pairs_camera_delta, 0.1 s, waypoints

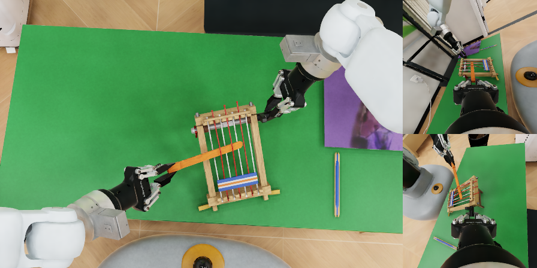R 149 -43 1140, -37 50 78, -20 -87 45, 17. L -60 71 1064, 62 -34 71, 18 94 29, 16. Camera 1461, 0 -26 -97

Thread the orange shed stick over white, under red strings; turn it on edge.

R: position x=+0 y=+0 z=+0 rotation rx=+0.6 ry=-0.1 rz=+0.0 grip=-17 | L: position x=+4 y=-2 z=+6 rotation rx=+0.9 ry=+1.9 rz=+1.2 grip=-16
